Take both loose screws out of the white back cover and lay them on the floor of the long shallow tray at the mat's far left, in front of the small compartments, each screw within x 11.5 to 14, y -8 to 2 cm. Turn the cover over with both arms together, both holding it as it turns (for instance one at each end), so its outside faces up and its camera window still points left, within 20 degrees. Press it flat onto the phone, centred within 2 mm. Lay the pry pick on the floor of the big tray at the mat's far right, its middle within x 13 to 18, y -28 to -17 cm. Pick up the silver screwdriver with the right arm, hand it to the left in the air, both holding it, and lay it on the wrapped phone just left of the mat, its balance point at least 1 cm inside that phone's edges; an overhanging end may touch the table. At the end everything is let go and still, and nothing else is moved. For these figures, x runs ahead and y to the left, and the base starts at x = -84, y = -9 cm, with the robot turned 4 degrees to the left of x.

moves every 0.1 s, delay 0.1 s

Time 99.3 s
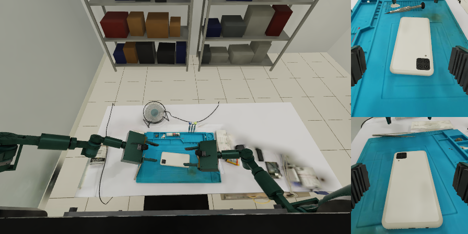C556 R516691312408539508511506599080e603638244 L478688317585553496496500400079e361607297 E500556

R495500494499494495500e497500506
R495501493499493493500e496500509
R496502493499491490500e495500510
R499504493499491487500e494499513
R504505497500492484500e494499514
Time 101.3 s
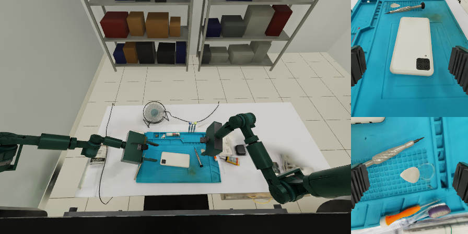C556 R543693326474597504515499599080e595635263 L478688317585553496496500400079e361607298 E500556

hold
L503500502e503500502
L510500508500498500500e509501505
L520500514500495501500e515502508
L528500519500493503500e523502511
L532501521500492504500e529501514
L534503521500491506500e534499516
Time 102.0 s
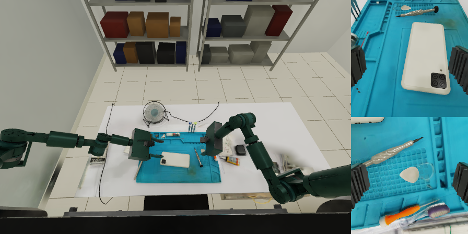C556 R543693326474597505515499599080e595635263 L487688323583556503503500400079e369608301 E500556

L535505517499491508500e539497517
L534507510498492510500e543495517
L530510503497494513500e546492516
L525511497498496515500e547490514
L519512487496497517500e547489512
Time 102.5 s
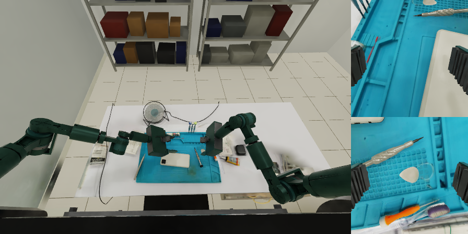C556 R543693326474597505515499599080e595635263 L505694329567573512519500402079e392604310 E500556

L512512481496499518500e545487509
L506509477496500518500e542486507
L499507476497502518500e538486505
L495505476497503516500e533486503
L493503479498503513500e525489502
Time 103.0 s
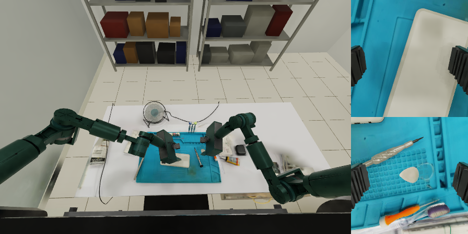C556 R543693326474597505515499599080e595635263 L506698318540592506518499402079e412598314 E500556

L494501484499503510500e519491501
L496500491499502506500e511495500
L499500497e504499500
hold
hold
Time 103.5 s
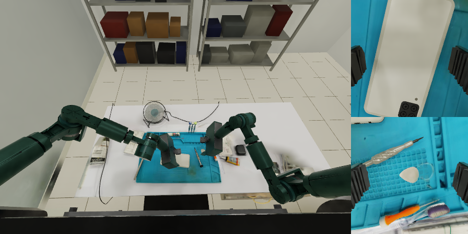C556 R543693326474597505515499599080e595635263 L504699313530595503514499401079e419595314 E500556

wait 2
L499504500500500500495
L500506501500500500495
L500507501500500500492
L500507500500500500492
L500507500500500500492
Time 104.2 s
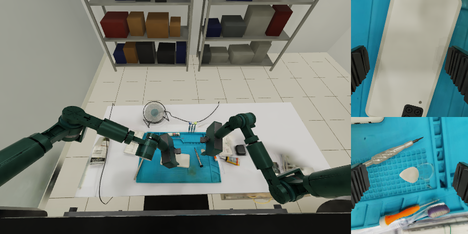C556 R543693326474597505515499599080e595635263 L504701314530595504515499401069e419596314 E500556

L501507500500500500492
L500506500500500500492
L500504499500500500492
L500503500500500500492
L500504500500500500492
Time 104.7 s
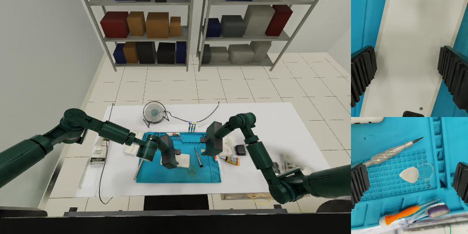C556 R543693326474597505515499599080e595635263 L504703314530595504515499401057e420598313 E500556

L500504500500500500492
L500503499500500500492
L500502499500500500492
L500502500500500500492
L500501500500500500494
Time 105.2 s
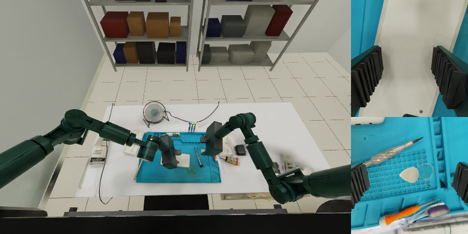C556 R543693326474597505515499599080e595635263 L505704314530595504515500401045e420598312 E500556

L499500499500500500495
L500497499
L500493500
L500489500
L500487500
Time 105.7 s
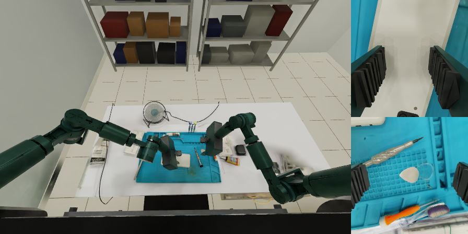C556 R543693326474597505515499599080e595635263 L505702312531595503514499401040e420597313 E500556

L500486500
L500488501
L500494501
hold
hold
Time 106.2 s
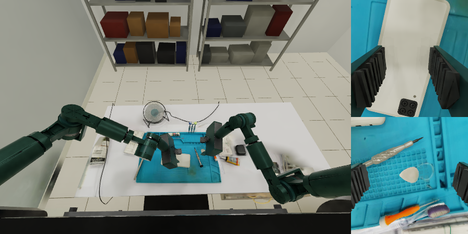C556 R543693326474597505515499599080e595635263 L505697312531595503514499401040e418595314 E500556

hold
L500501498e497502500
L498502491499501498500e490508498
L495504482498502495500e479516495
L493504475498502493500e470523491
L492502471498502491500e464527487
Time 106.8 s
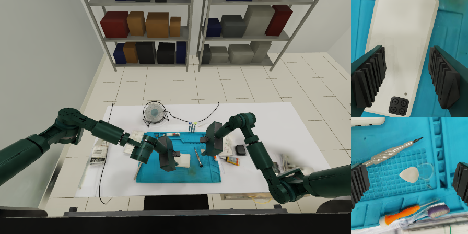C556 R543693326474597505515499599080e595635263 L504698308535594502512497401040e413599313 E500556

L490498471498502490500e458529483
L487492471499500488500e452530478
L486487475500499487500e450527474
L485482479502498487500e449524470
L483478485503497488500e452518470
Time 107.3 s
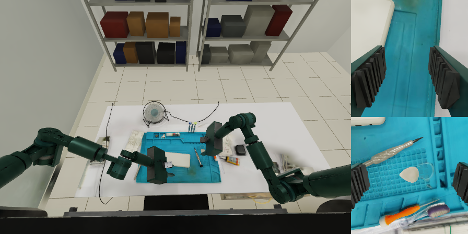C556 R543693326474597505515499599080e595635263 L499693293555584501510494401040e390613302 E500556

L482476490503497489500e455513470
L482475495504497491500e460509471
L484478497504497493500e468505476
L486482499503497494500e475502482
L491490500502498497500e485501489
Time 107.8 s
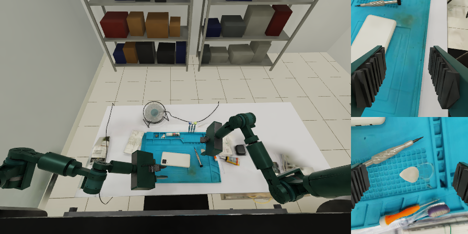C556 R543693326474597505515499599080e595635263 L490679290569571510516499401040e369619288 E500556

L497497500e495501495
hold
hold
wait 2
R500504500500500500495
R500508501500500500495
